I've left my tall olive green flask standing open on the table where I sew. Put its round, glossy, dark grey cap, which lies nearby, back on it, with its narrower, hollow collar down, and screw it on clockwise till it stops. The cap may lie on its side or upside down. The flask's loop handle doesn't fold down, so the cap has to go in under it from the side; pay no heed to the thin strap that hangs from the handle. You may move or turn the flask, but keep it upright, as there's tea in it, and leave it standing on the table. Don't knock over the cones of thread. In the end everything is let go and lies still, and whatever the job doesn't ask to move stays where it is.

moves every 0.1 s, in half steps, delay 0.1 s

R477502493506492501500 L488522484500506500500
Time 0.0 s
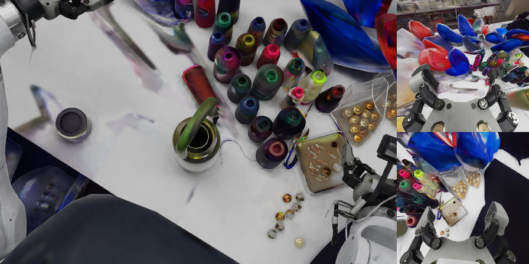C579 R583710281529556577593502463121e537706165 L459673353569525568570500429120e410702245

R457502487512482500500 L476544465500512500500
R448508480513480502500 L466562460498510501500
R469508484506488501500 L477542474497506499500
R467508485506488501500 L477542474497506499495e458490462
R456504485512482500500 L474548465500512500495e446484454
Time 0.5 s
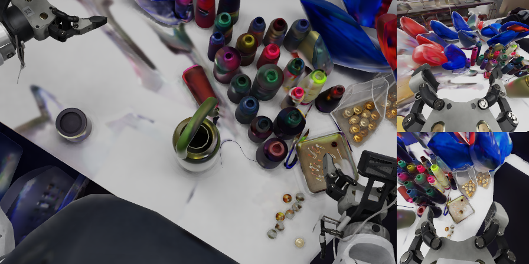C579 R573710278518549585597506476121e533704156 L454681346575523562564500423120e406702236

R449510478513482502500 L467566457497512502500
R468508482506488501500 L476544472497506502500
R467508485506488501500 L477540474497506499500e452478468
R456504485512482500500 L475546464499512498500e440472464
R448510480511480503500 L467568454496514505500
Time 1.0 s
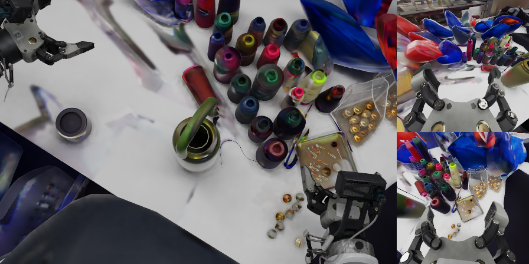C579 R562710275505540592599508492121e530701147 L448691337581522555556500417116e395698227

R467508485506488501500 L478544471497508502500
R468510487506488501500 L477540474497506499495e460474477
R455506488510482501500 L474548465500510500495e422452475
R450512484510480501500 L467566454497514502500
R468510489507488500500 L480546468495510503500
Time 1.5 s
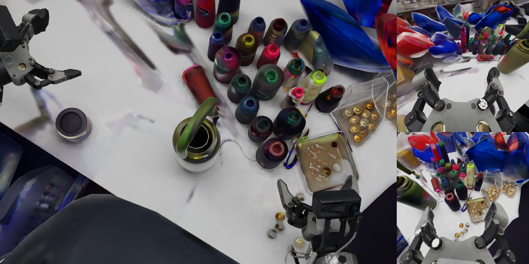C579 R551711272490530595599509508121e528697139 L442702329585522547548501412112e383690221

R467512492507488500500 L478546469497508502500
R452510494510482501500 L476548461500512500500e441448499
R445514491511480503500 L469564453496514500500e439446504
R465510493508488502500 L478546469495508503500
R463512497506488501500 L478544469497508502495
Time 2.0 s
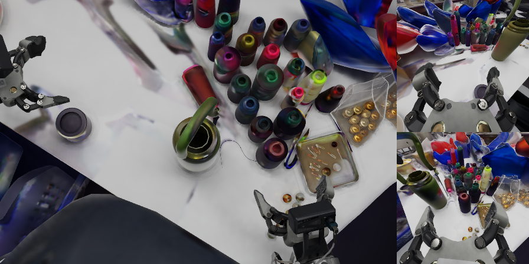C579 R540713270476521595597508523121e528695136 L436714320590522539540501408111e370679220

R446512500510482501500 L474548462500512500495e472472512
R437514501513478502500 L469560458496512500500e463464520
R460512504507486500500 L478544469497508502500
R462512507507488500500 L479542470497508502500
R447510509512482500500e532506513 L474548462497512499500e467466534
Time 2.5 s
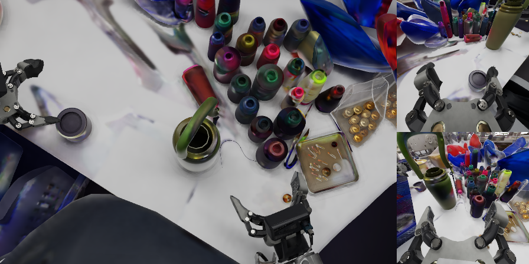C579 R528715270463513592593506537121e529695137 L430724312593522531531501405107e364673223

R442514510511480503500e538506516 L470556460497512499500e462460545
R461512505507486500500 L477546467498510504500
R468510505506488499500 L483536473497508502495
R466508507507488500500 L484530477498506501495e484480531
R471508506506490501500e527504514 L485528479498506501500e484478536
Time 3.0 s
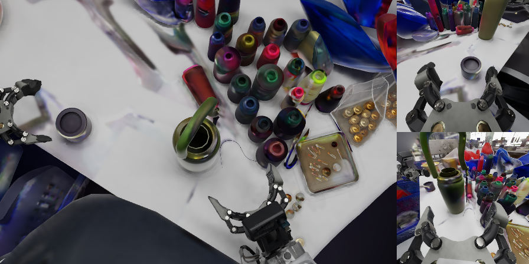C579 R517717272451505587587503549121e534697141 L425734305595522523523500403104e359668230

R477506505504492500500e531502512 L486526478498506501500
R482506504504492500500 L490524483498504501500
R486506504 L494514490
R488506503502496499500 L493510493500504500500e495490522
R488502503503496501500e519500507 L495512491e492490526
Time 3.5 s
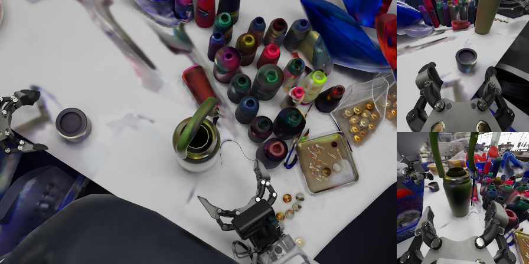C579 R512719273446501584584501554121e538698144 L422739301596522519520500402102e357666235

R488502503503496501500e521500508 L495514491
R487504501502494499500 L495512491500502500500
R492502502 L497508495
hold
hold
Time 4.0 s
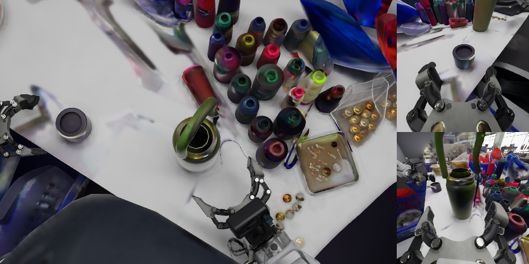C579 R509719274443500582582501557121e541698146 L421741299596522517518500402102e357666238

hold
hold
R483512522502500499493 L514512501500502500488
R469524545500500500493 L530524503500502500488
R469518545 L530520503500500500492
R472510543501500502495 L530516503500500500490
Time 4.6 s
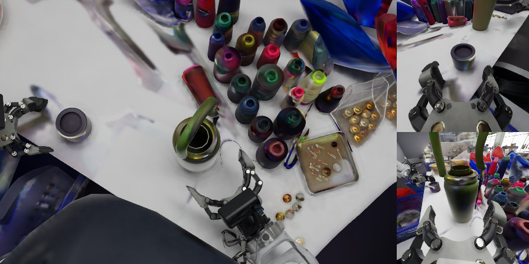C579 R505722279443500582582501557115e539701150 L425744299596522517517500401091e358668239

R472510546502500499495 L530518503500500500492
R469504549500500500493 L531512504499500498490
R468500548500502500495 L528508504499498498494
R482496528 L518504503500500500495
R494498509 L513500502e497498511
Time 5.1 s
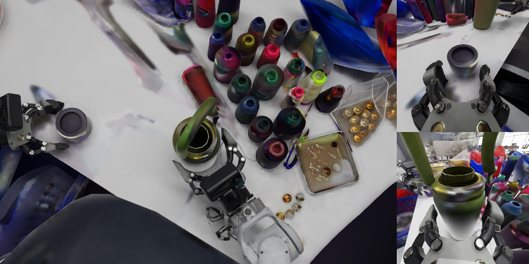C579 R498724289443500582582500557106e535705160 L431747300596522517517500402078e361672239

R501500502500500500470 L506500501500500500468e497494511
R501500502500500500470 L503500498500500500469
R501500502500500500480 L503500498500500500480
R501500502500500500480 L501502497500500500487
R501500502500500500480 L501502497500500500487
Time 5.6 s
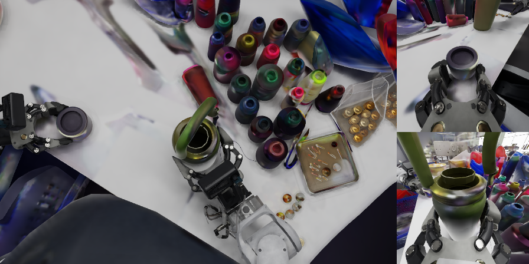C579 R498724290443500582582500557097e535705161 L432747300596522517517500402060e360671240

L501502497500500500487
R500500500500494500490 L503470498
R499500498500488500490 L506442499
R500500500500486500490 L507430500
R500500500500486500490e540498523 L525438499489500497490
R499500498500484500490e548494525 L544444499478498495490
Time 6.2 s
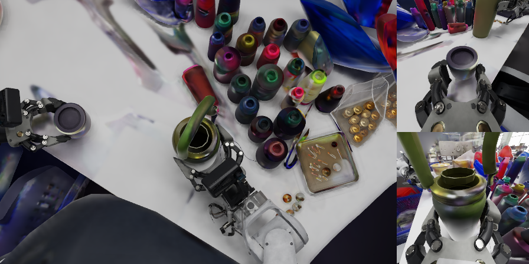C579 R497724290437500577577500563097e537706164 L434738300596523517518498402060e357666238

R499500498500484500490 L544452499481498495490e484470512
R500500500500492500490 L547454499482498497490e483466522
L555458494479500496490
Re522494501 L558456495480498494490
Re527492502 L556454499479498496490
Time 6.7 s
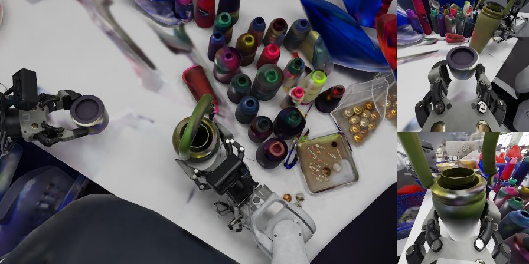C579 R497724290431499572572501569097e544705167 L447726301596523516521478405060e354660240

L558452499479498496490e490472537
L556454499481498495490e492474540
L557458493478500495490
L558456495476498496490
Re520494502 L558454499479498496490
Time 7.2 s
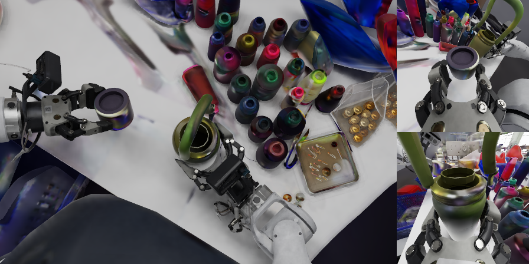C579 R497724290431500572572500569097e546704168 L460715301596523515524457413060e353655247

Re521494504 L534472498447490490490
L512488497413482485490
L501502497403480487490
L498506497401480488490e501478528
L497506495399478489490e500484519
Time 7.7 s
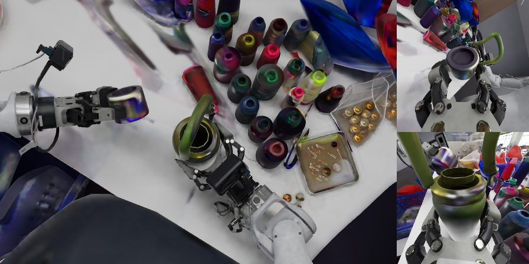C579 R497724290431499572572500569097e548703168 L467710301597521514525411462060e353649256

L499502498400478486490
L501502494402480485490
Re513496502 L501502497403478487490
Re514496503 L500500500403478487490
L502498499403478487490e498514482
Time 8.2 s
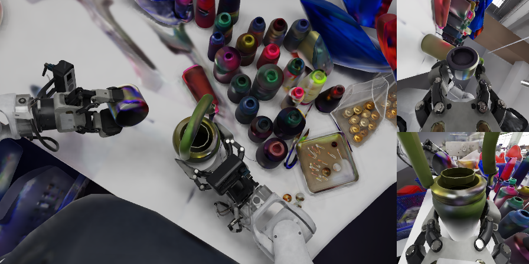C579 R497724290431499572572501569097e550703168 L466711301596523514511418557060e353647259

L500498500403478487490e497518476
L501494502403476484490
L515488498439500486490
L528480492476522484490
L532476502488526481490
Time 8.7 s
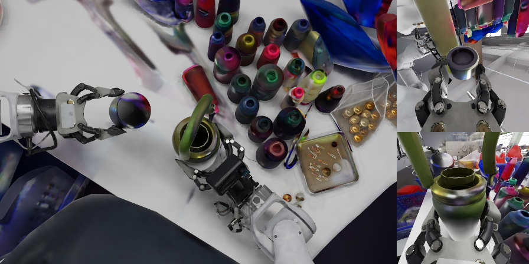C579 R497724290431499572572501569097e550703168 L468709299598520506498480598060e354652258

L533476501488526481490
L533478501487528482490
L533476501486528481490
L534474502486526481490
L536474501486526481490
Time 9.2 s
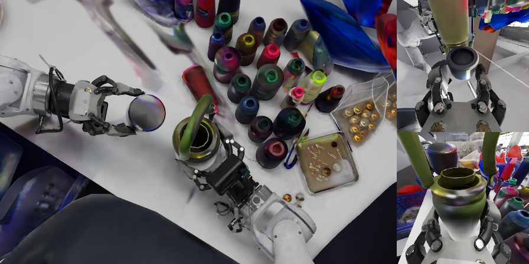C579 R497724290431499572572501569097e550703168 L476704297598502479522492597060e362664265

L533478503488524481490
L528482504491518485490e540518546
L523484502491514489490e531502547
Re510496501 L510494501496510498490
Re511496503 L510494501498508497490
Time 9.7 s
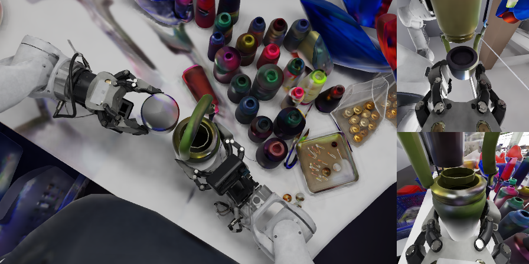C579 R497724290431499572572501569097e551703168 L482699296592487462538498592060e372673273

L512492500496510493490
L514490501495510491490e523496533
L513492502496510493490e521488539
L512494500495510496490
L510494501496506498490
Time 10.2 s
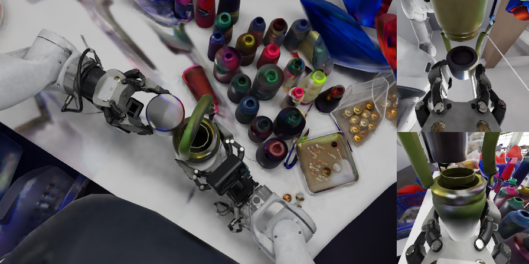C579 R497724290431499572572500569097e552702168 L485697295587480455546500589060e377673279

L506496501
Le504492514
Le503492512
hold
hold
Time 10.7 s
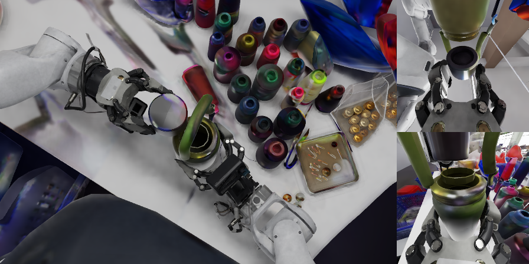C579 R497724290431499572572501569097e552702168 L486697295586478453548501588060e379673281

hold
hold
hold
hold
hold
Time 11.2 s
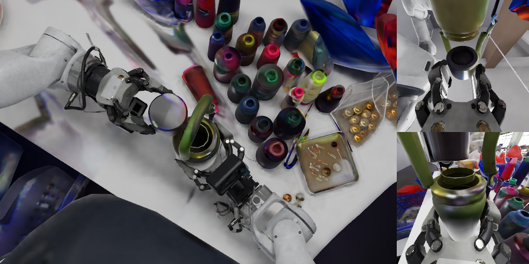C579 R497724290431499572572501569097e552702168 L486697295586479453548501588060e379673281

hold
L515502491
L532506480
L540504473
L535502476e517500516
L525502483e513490520
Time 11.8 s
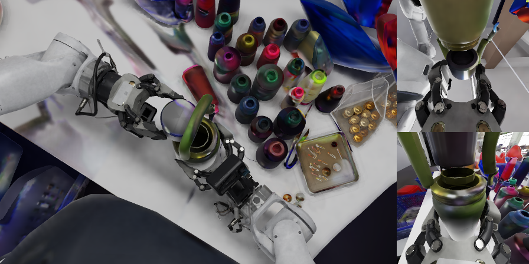C579 R497724290431499572572501569097e552702168 L492698292586478454547501588060e381675281

L518502484
L517502485
L513502487
L512502488e509492515
L512504488e509490518
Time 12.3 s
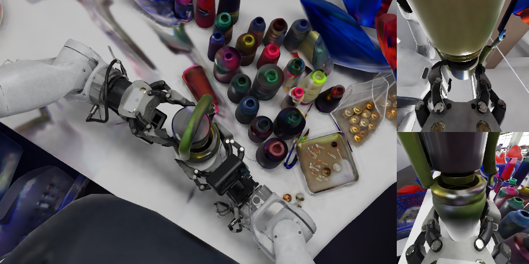C579 R497724290431499572572501569097e552702168 L496698290586478454547501588060e383674283

L508502490
L503504493
L503508493
L503510493
L500512496e508494514
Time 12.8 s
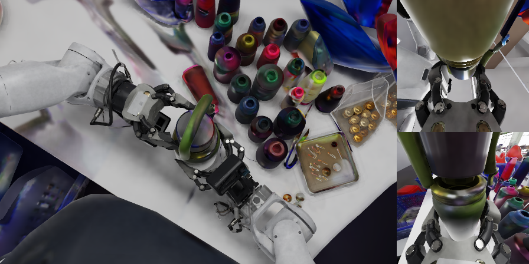C579 R497724290431499572572501569097e552702168 L497699288586478454548501588060e384673285

L499510498e507492512
L499508498
L500506500
L498504501
L498504501
L500504500
L500504500
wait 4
L500502500500500500514
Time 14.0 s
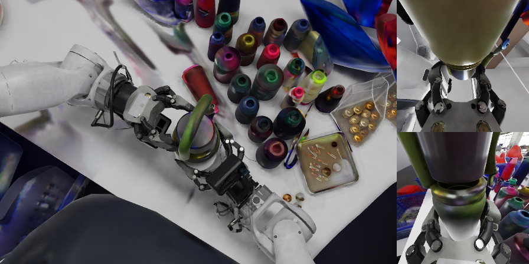C579 R497724290431499572572501569097e552702168 L498700288586478453548501588060e384672286

L500502500500500500507
hold
hold
hold
hold
L483488506515508505509
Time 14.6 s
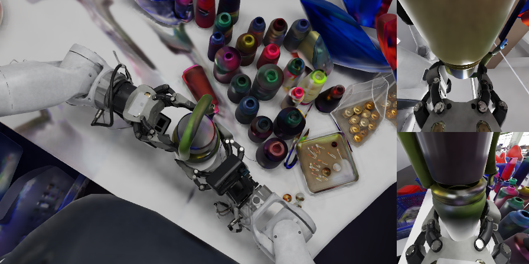C579 R497724290431499572572501569097e552702168 L497700288586478454548501588067e384671287

L464474515527516509509
L474464518531518509508
L492462510532518506500
L499462503530518507500
L498460501530518507500e502448529
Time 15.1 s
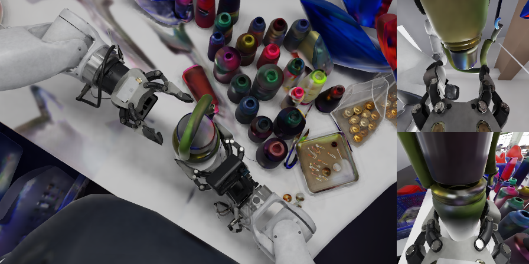C579 R497724290431499572572501569097e552702168 L492697290579500439560486579077e382663291

L500458500532518506500e504444530
L499462498531520509500
L501462497531520509507
L502460499531518509507
L503460498531518509506e515436528
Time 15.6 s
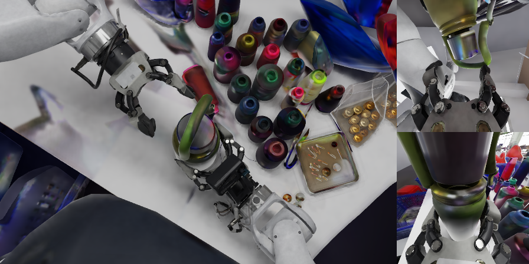C579 R497724290431499572572501569097e552702168 L491690291567526431574473562081e383652297

L504466495531520509500
L505470492531522509500
L506474491531520509500
L510478489531520509500
L513480487531520512500
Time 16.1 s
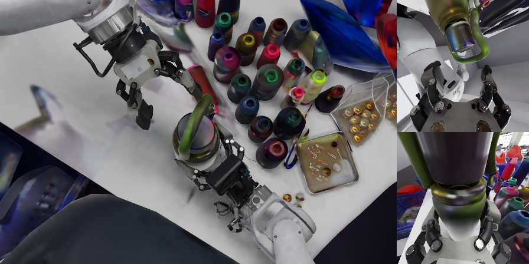C579 R497724290431499572572501569097e552702168 L492684292553552433585465540085e388635303

L514484484531522512500e543420516
L516486483532522511500
L518490484532520511500
L518492480530520510500
L516496481529520513500
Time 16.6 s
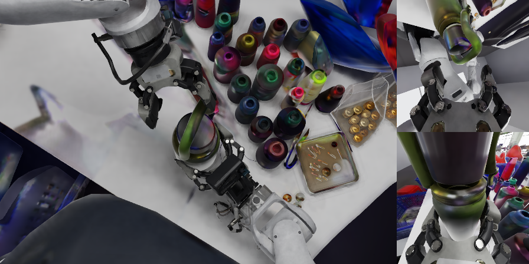C579 R497724290431499572572501569097e552702168 L496683290536575445593467515085e399618306

L515500482529520513500e557428493
L511504484531520512500
L509510485531520512500
L507516484529520513500e558446483
L502522487530520514500e558446480
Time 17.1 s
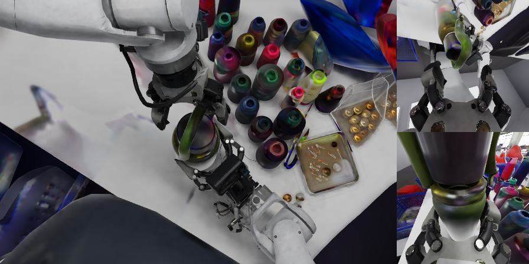C579 R497724290431499572572501569097e552702168 L500685288519592465597476491085e412604305

L498528492532520513500
L496532490529520513500
L494534487524518513500e558462476
L494532490521516511500e557460470
L493520493514510508500
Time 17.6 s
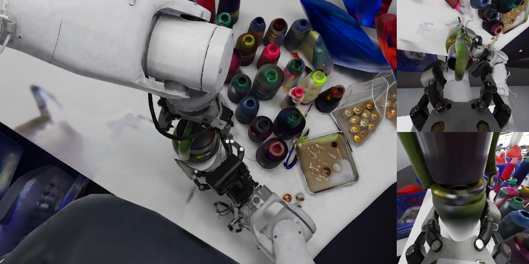C579 R497724290431499572572501569097e552702168 L500692288506599489595491472085e426594300

L493518493509506506500
L495518491506506506500e530476477
L494518490503506505500e534470472
L492514495505504504500
L493516493505502504500
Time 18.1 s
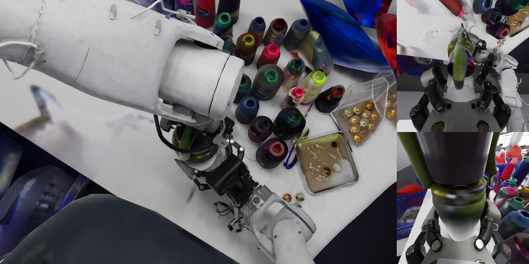C579 R497724290431499572572501569097e552702168 L500697289502600498594497466085e434588295

L494516490503504505500e531478474
L493514488e535472465
L492506495
L494502494
L496502493
